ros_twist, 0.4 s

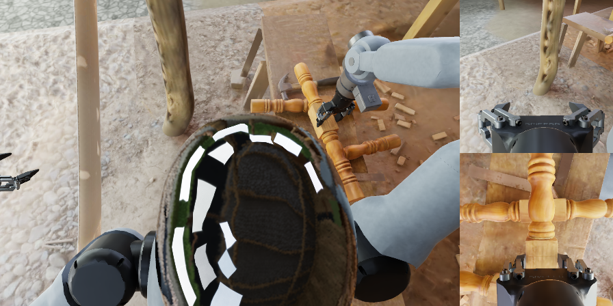R 427 -311 126, 5 2 -100, -20 98 1, 53. L 297 563 192, 69 -40 -60, -50 -86 0, 102. Camera -45 17 894, 44 -2 -90, -4 -100 0

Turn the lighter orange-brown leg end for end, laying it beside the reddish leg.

right_twist: {linear: {x: -0.002, y: -0.002, z: 0.000}, angular: {x: -0.02, y: 0.00, z: 1.59}}
right_gripper: {position: 0.012}
left_twist: {linear: {x: 0.000, y: 0.000, z: 0.000}, angular: {x: 0.00, y: 0.00, z: 0.00}}
left_gripper: {position: 0.102}
